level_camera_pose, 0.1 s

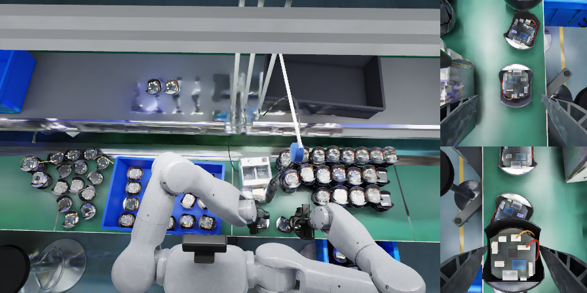R 324 1178 77, -21 98 1, 2 0 100, 64. L 147 1168 97, 35 94 0, 1 -1 -100, 80. Camera 1254, -1 94 35, 100 1 0
R581795269479598501502500600064 L537792274535594500501499400080

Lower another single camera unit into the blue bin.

R581795269479598501502500600050 L539795273535594501501500400080
